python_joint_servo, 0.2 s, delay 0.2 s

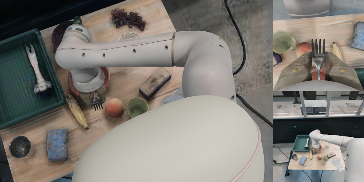R joints -8 48 67 80 -25 90 -115, 455 33 167, -35 3 -94, 11 99 0, 26. Camera 122 33 1277, 27 -12 -96, -41 -91 0
arm.servo_j([-0.147, 0.836, 1.172, 1.394, -0.437, 1.566, -2.010])
arm.gripper.move(0.026)

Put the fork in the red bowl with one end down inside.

arm.servo_j([-0.082, 0.822, 1.061, 1.357, -0.365, 1.550, -2.068])
arm.gripper.move(0.000)
